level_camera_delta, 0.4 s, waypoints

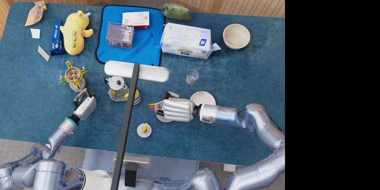R 110 1233 391, -3 93 37, -99 0 -10, 102, tips -21 68 139, -27 163 136, -27 82 75, -44 82 67, -61 88 57. L -266 1457 506, -27 76 60, 90 -2 43, 12, tips 28 97 107, 58 116 132, 54 83 87, 90 89 99, 80 91 59. Camera 1505, 0 95 32, 100 0 0

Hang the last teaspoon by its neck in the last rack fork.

R500500500500500500502t500501500i500499500 L501501499500500500505t500500500i500500500m500500500
